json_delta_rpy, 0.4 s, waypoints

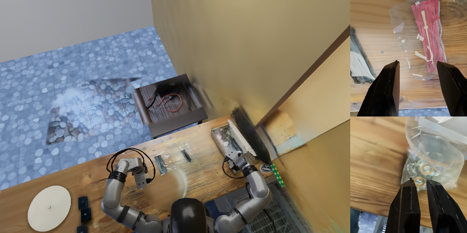R 276 -288 31, -1 0 -100, 65 -76 0, 12. L 249 227 74, -1 1 -100, -27 96 1, 40. Camera 56 47 1041, 48 0 -88, -1 -100 0

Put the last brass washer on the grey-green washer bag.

{"right": {"position": {"x": 0.2, "y": 0.1, "z": 0.0}, "grip": 0.33}, "left": {"position": {"x": 0.1, "y": 0.2, "z": 0.0}, "rotation": {"roll": 0.0, "pitch": 0.0, "yaw": 0.1}}}
